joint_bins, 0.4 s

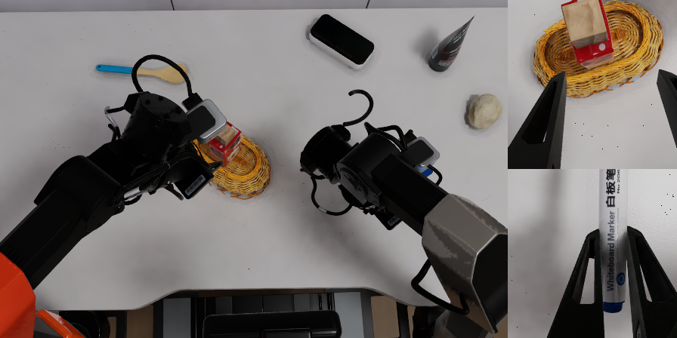R joints 41 112 -89 78 -21 95, 232 -210 93, 15 -41 -90, -82 -57 12, 15. L joints -38 98 -91 44 -6 13, 282 82 195, 43 -44 -79, -79 -61 -9, 51. Camera 31 13 909, 30 0 -96, -1 -100 0

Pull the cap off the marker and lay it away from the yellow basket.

139 113 126 114 155 49 0 133 98 196 71 106 192 141
